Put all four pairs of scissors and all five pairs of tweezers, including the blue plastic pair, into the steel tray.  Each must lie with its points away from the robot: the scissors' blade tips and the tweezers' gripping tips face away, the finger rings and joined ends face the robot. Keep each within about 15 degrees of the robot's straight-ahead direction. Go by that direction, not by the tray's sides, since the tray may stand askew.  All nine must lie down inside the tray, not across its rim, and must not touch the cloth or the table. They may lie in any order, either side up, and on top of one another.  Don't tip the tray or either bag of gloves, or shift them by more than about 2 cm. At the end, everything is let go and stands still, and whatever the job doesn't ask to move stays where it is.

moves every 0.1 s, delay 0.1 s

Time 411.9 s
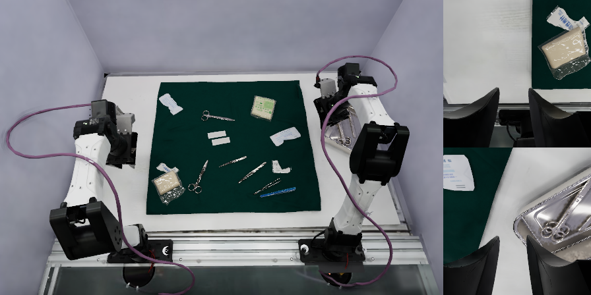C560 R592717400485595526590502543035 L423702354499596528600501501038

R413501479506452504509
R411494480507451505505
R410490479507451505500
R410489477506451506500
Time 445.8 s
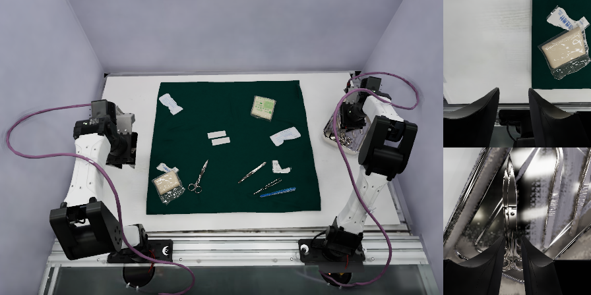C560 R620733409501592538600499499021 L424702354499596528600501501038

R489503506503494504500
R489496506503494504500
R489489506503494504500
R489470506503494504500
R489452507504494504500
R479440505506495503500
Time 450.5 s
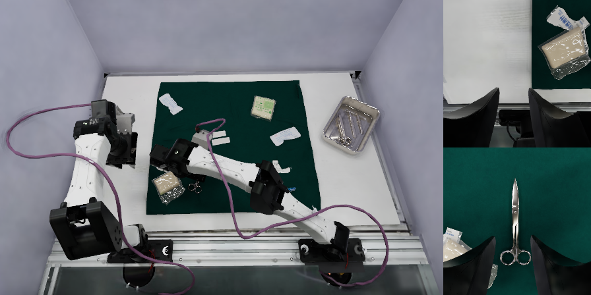C560 R480727360523581554593497464045 L424702354499596528600501501038

R497518496495500506500
R494514498496500508500
R489505500498500510500
R490509500498500509500
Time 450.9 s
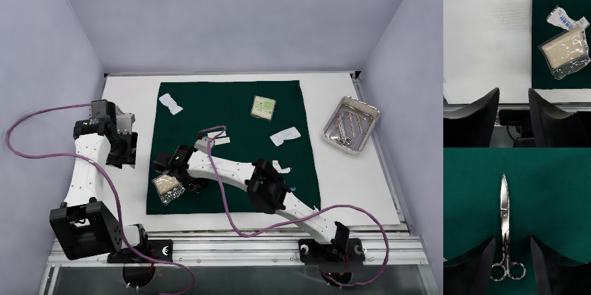C560 R482734359524582552593495464045 L424702354499596528600501501038

R492515499498499507500
R492518499497499506500
R492521499497499505500
R492514499496499504500
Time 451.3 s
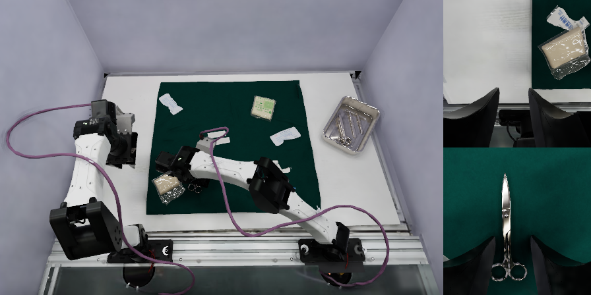C560 R482735359521582553593499464045 L424702354499596528600501501038

R493507498496499503500
R494507497496499502460
R495507497496499502460
R495507497496499502467
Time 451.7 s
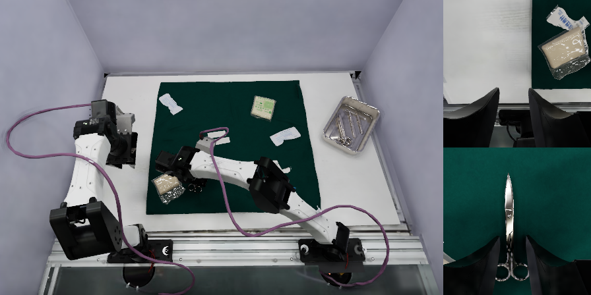C560 R481735359520582553593500464009 L424702354499596528600501501038

R496508497496499502491
R496507497496499502491
R496507497496499502491
R497500497496499501491
R497493497496500501491
R500475498496499502491
R506460500496499501491
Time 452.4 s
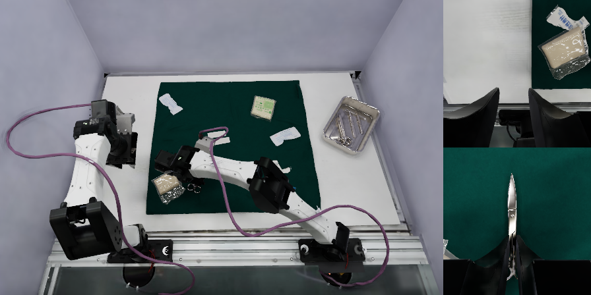C560 R480734360519583553593502464009 L424702354499596528600501501038

R527455505496497500491
R545451511496496500491
R566455517496494500491
R571453525498492503491
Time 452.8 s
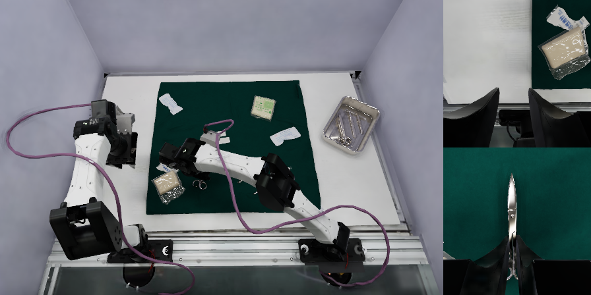C560 R488727361523584550593496464009 L424702354499596528600501501038

R570462530500490506491
R568474531501488506491
R566486530501487506491
R565492530501485505491
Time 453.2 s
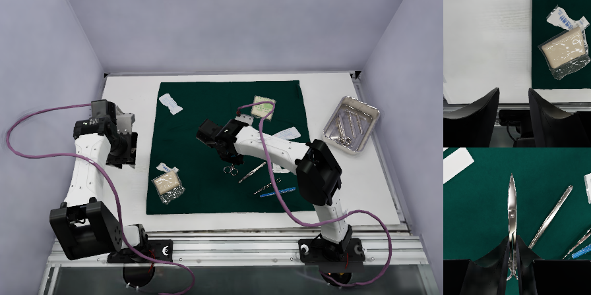C560 R516718370523584549594495466009 L424702354499596528600501501038

R563492531501485506491
R563490532502484506491
R563489533503483506491
R563489533503482505491
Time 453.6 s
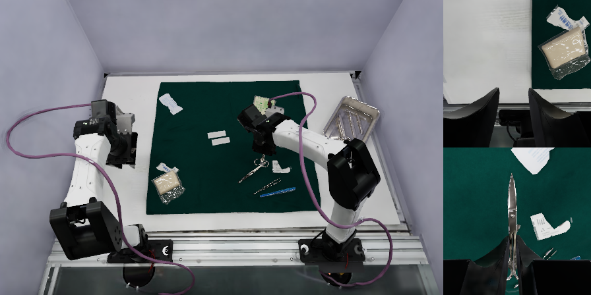C560 R545719380519586547595494471009 L424702354499596528600501501038

R563490533503482505491
R563490534504481505491
R564488533504481504491
R564485533505480504491
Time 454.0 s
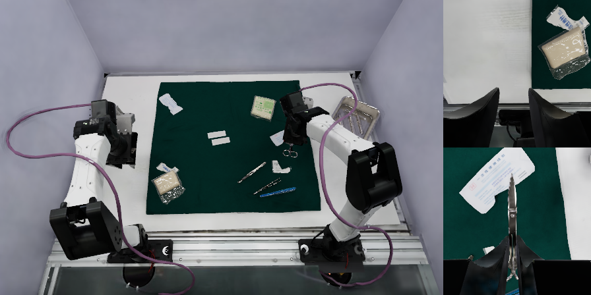C560 R567719388516588546597495475009 L424702354499596528600501501038

R563480534506480504491
R562475536506480503491
R562477542507480503491
R563486542506480502491
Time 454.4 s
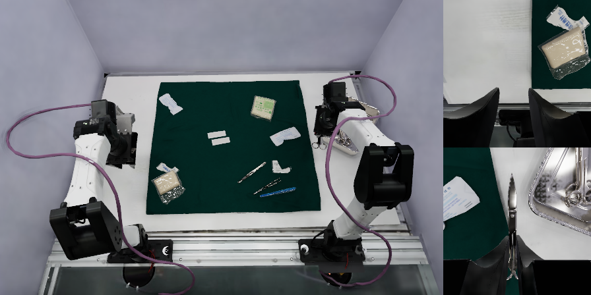C560 R596715397511587548598497482009 L424702354499596528600501501038

R560502534503480502491
R556510530502481502491
R537515524503483503491
R521518522504484503491
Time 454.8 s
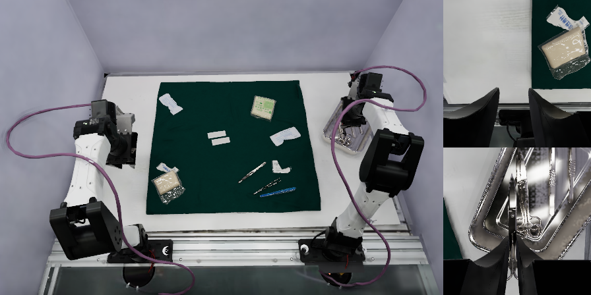C560 R616718404508588547599497489009 L424702354499596528600501501038

R503515516505487503491
R495509518507489502491
R494500518509491502491
R495497515508493501491
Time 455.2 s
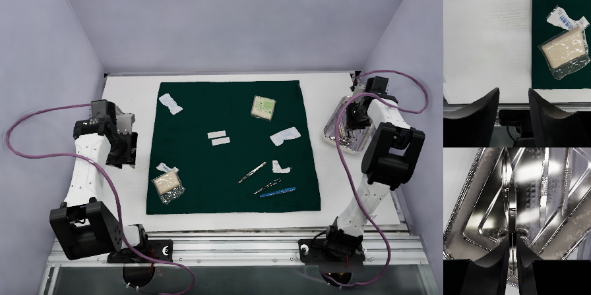C560 R620725406504589545600498495009 L424702354499596528600501501038

R494498512507493502491
R494499509506494502491
R493499508505494502491
R493499508505494503491
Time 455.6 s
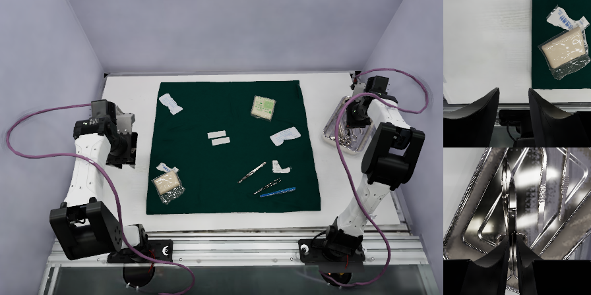C560 R620725407504588547600498496009 L424702354499596528600501501038

R493498508505494503491
R493498508505494503491
R493498508505495502491
R494498508505495502491
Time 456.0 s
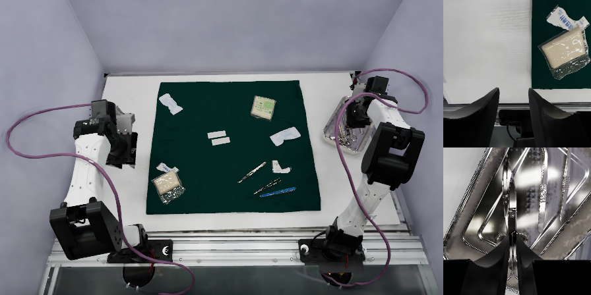C560 R620725407503588547600498497009 L424702354499596528600501501038

R494498508505495502491
R494498508505495502491
R494498508505495502491
R494498508505495502491
R494498507504495502491
R495497505503496502491
R497497504502497501491
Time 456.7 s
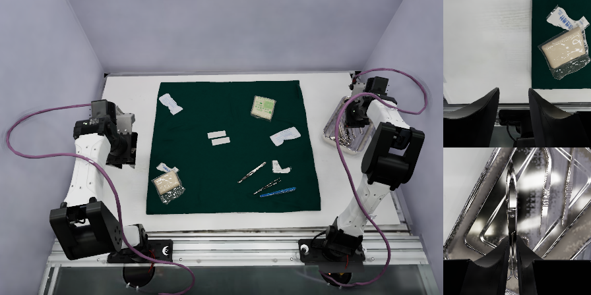C560 R619725408501587550600499500009 L424702354499596528600501501038

R498498502
R498498502
R499498502
R499498501
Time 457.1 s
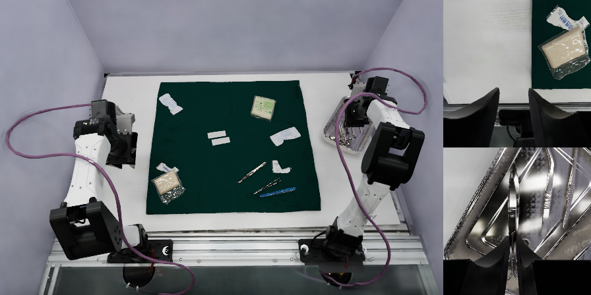C560 R619725409500586550600500501009 L424702354499596528600501501038

R499498501
R499498501
R499498501
R499498501
R499498501
R499498501
R500498501
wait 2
R500504501
R500510501
R500517501501501500491
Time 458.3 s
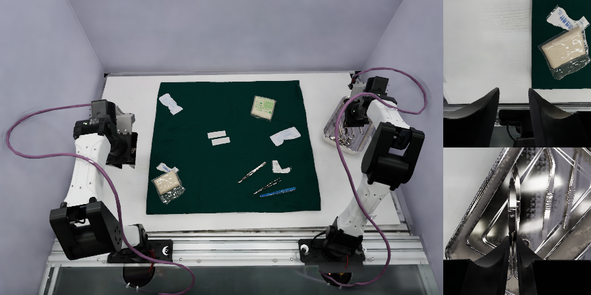C560 R619725409499586551600500502009 L424702354499596528600501501038

R500524500
R500522501
R500519502
R500512503500501501514
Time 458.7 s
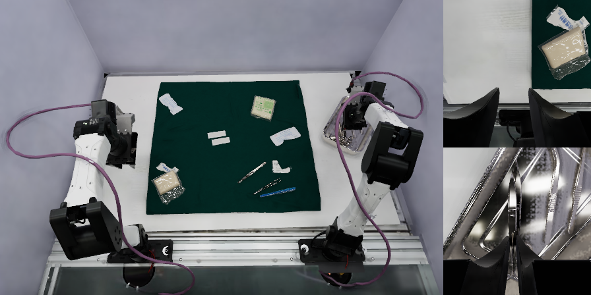C560 R619729409499586551600500502009 L424702354499596528600501501038

R500508502500501501513
R500507501500501501512
R500507499
R499508498
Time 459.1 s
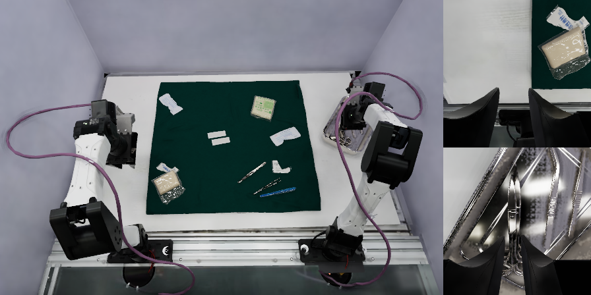C560 R619730410500585553600499502021 L424702354499596528600501501038

R499508497
R499507497
R499500497
R499493497
R499475497
R498458496
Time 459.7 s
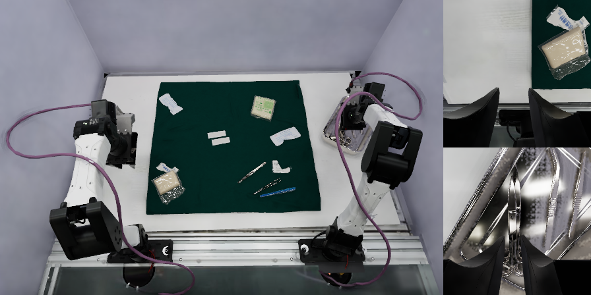C560 R619730410499585553600500502021 L424702354499596528600501501038

R490445490498507500500
R482440481498512500500
R465449461496522500508
R453460449495530500508
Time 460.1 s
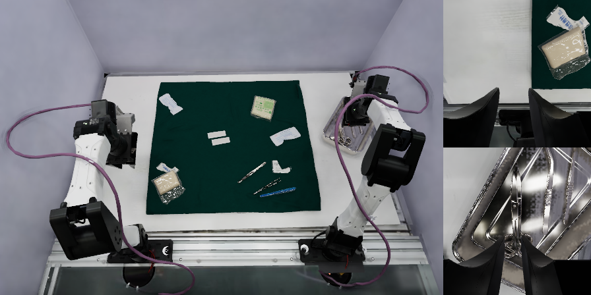C560 R617720407501586551600500497022 L424702354499596528600501501038

R446479437493537500512
R447494431491542501507
R453503431491545501509
R456506431492547500505
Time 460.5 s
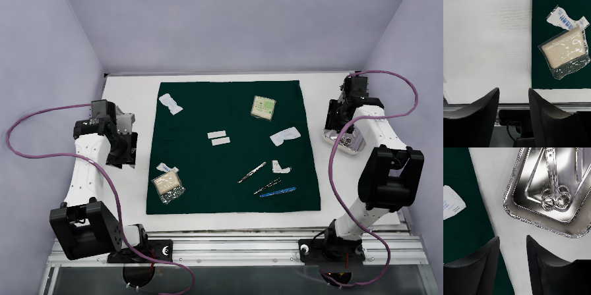C560 R594712390513589544595501470036 L424702354499596528600501501038

R458510431493548499505
R459513432493548499500
R460515432494549499500
R462515432494549499500
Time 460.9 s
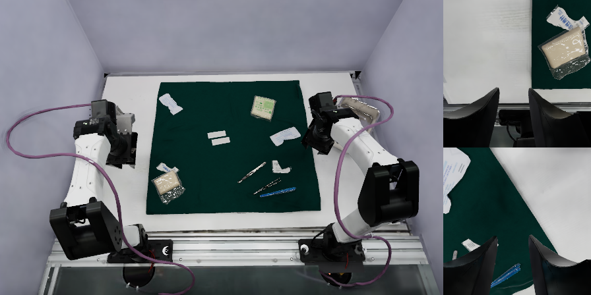C560 R578715374522592533582501443040 L424702354499596528600501501038

R462511431494549498500
R462507431495549498500
R469509437496546497500
R476514441496543496500
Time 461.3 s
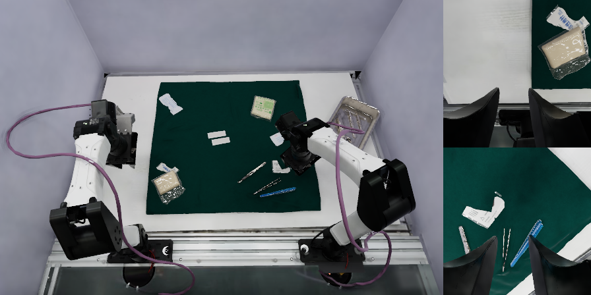C560 R560719356527594519556500417040 L424702354499596528600501501038

R490515456496534495500
R500515470496526494500
R509511482496517493500
R513508486496511493500
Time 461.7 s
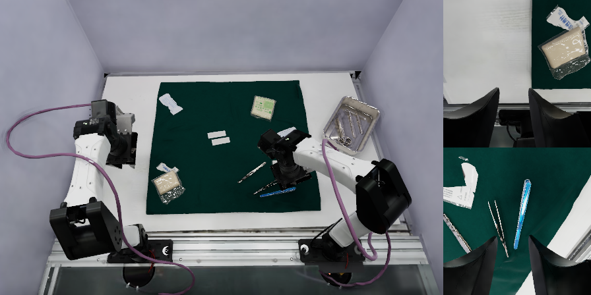C560 R551723346529595510530501405040 L424702354499596528600501501038

R514504488496507493500
R514503488496504493500
R514502489496503493500
R514502489496502493500
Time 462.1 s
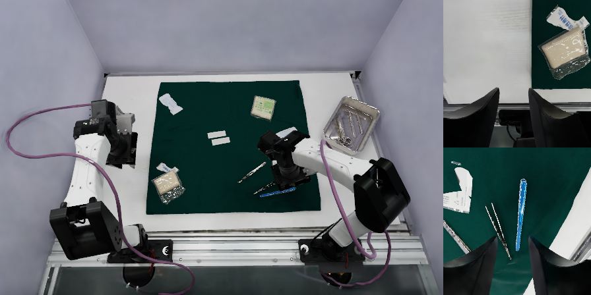C560 R551723346529595509527501404040 L424702354499596528600501501038

R514502489496502493500
R513502489496502493500
R513502489496502492500
R513502489496502493500
R513502489496502492500
R514502489496502492500
R514502489496502492500
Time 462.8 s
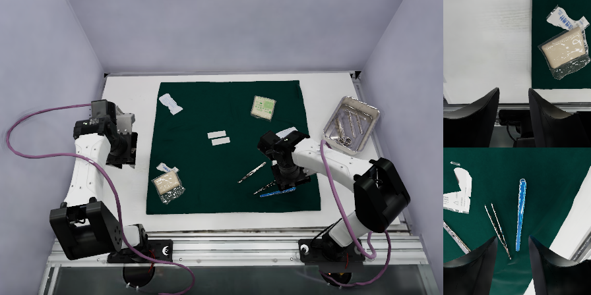C560 R551723346529595508526501403040 L424702354499596528600501501038

R515508488496501491500
R516514487496500490500
R518523486496500489500
R517529488497500489500
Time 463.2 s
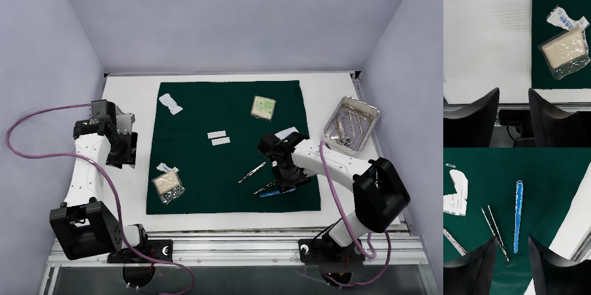C560 R552726344530595507526499403040 L424702354499596528600501501038

R515530492498500490500
R513528495500500491500
R512525498501500492500
R512524498501500492500
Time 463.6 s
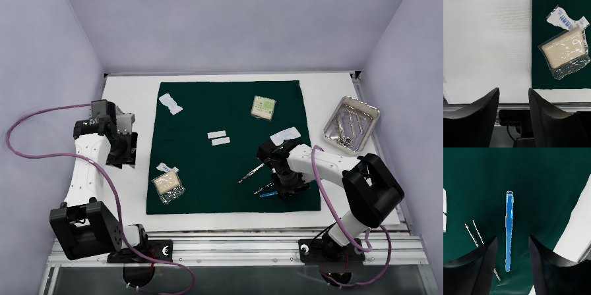C560 R553734342532595505526496404040 L424702354499596528600501501038

R512520498501501492500
R512520498500501492500
R513513497500501492500
R513506497500501492500
R513506497500501492460
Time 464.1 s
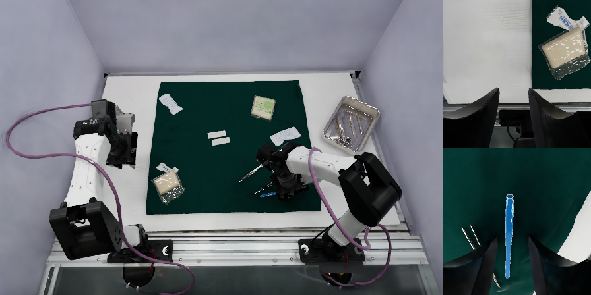C560 R553736342532595505526497404040 L424702354499596528600501501038

R513506497500501492460
R514506494498501492474
R515507492497500491494
R515507492497500491495
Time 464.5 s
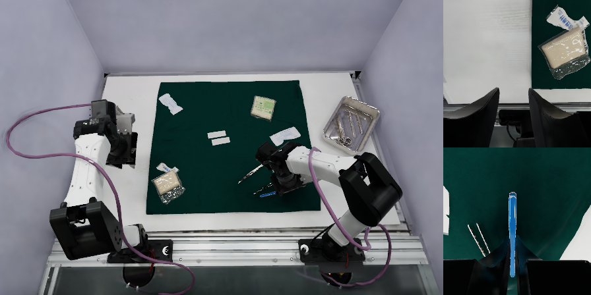C560 R552736344531595508526500403006 L424702354499596528600501501038

R515507492497500491495
R515500492497500491495
R515493492497500491495
R517475494497499491495
R519458496497498491495
R530448509498492492494
R541444519499487493494
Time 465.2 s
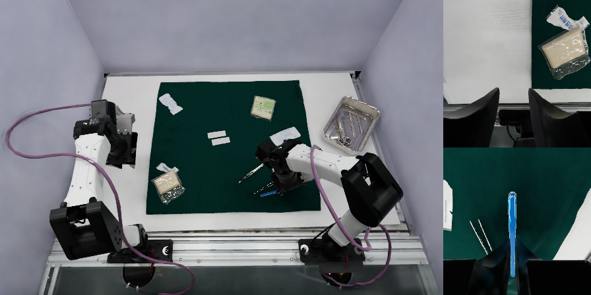C560 R552729345531595508527500404006 L424702354499596528600501501038

R561456531498480491494
R571467538497472490494
R574479544497466490495
R571485550498462491495
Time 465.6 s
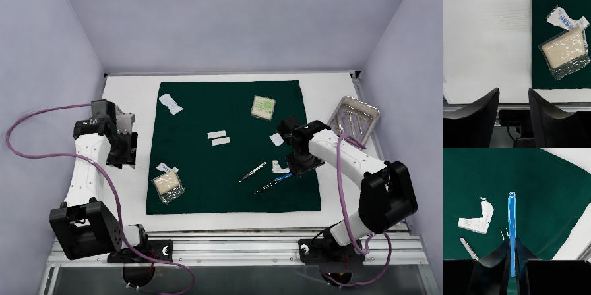C560 R566719356529595512537500407006 L424702354499596528600501501038

R566483555500460493495
R563483559500459494495
R560486560499459495495
R559488559498459496495
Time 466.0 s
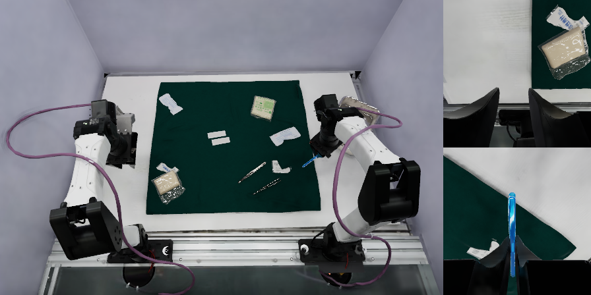C560 R589714375526594523566500425006 L424702354499596528600501501038

R558492558498460497495
R558495558498460498495
R558499558498461498495
R557501557498461499495
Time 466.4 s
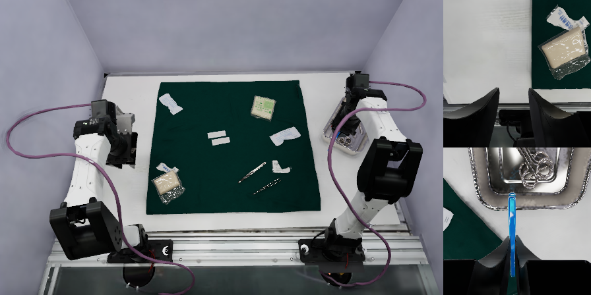C560 R606713392518594529584500447006 L424702354499596528600501501038

R556504555497462499495
R555507551496462500495
R547514541495465500495
R539521530493469501495
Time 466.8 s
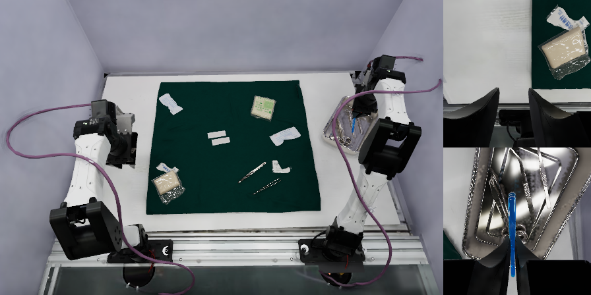C560 R626714414509592537597500476006 L424702354499596528600501501038

R522530511492477501495
R509535501492483502495
R498532488491490503495
R497523491494494502495
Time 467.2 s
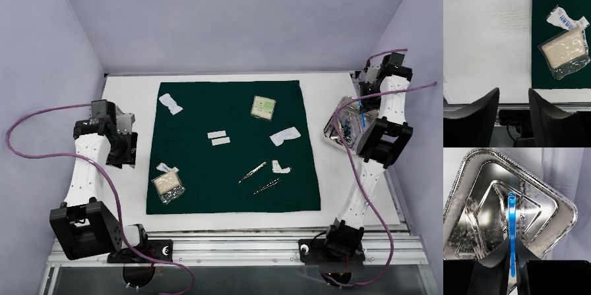C560 R635722423502593536600499498006 L424702354499596528600501501038

R498519492495497502495
R499514494496499501495
R501507496
R501506497
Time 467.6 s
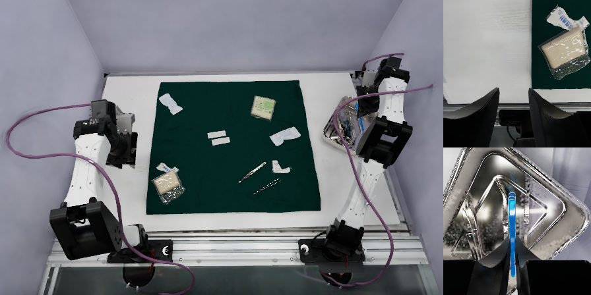C560 R635725421500594533600500501006 L424702354499596528600501501038

R500506496
R500506495
R500506495
R500506495
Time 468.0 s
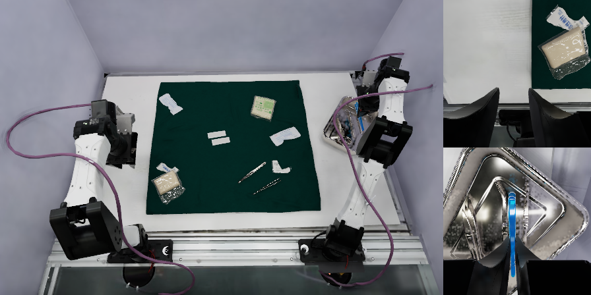C560 R635725421500594534600500502006 L424702354499596528600501501038

R500505496
R500505496
R500505495
R500505495
R500505495
R500511495
R500518494497500501495
R501524494497500501495
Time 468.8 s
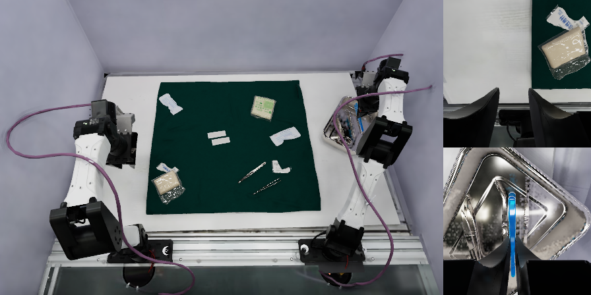C560 R634727421499595533600500502006 L424702354499596528600501501038

R502523496
R503516500
R503509501
R504504501501501499514
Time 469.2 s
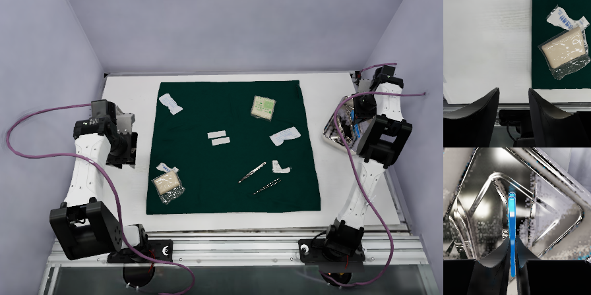C560 R634735419498595530600502502006 L424702354499596528600501501038

R503504501500501499513
R502504500500501500511
R500505498
R500505497
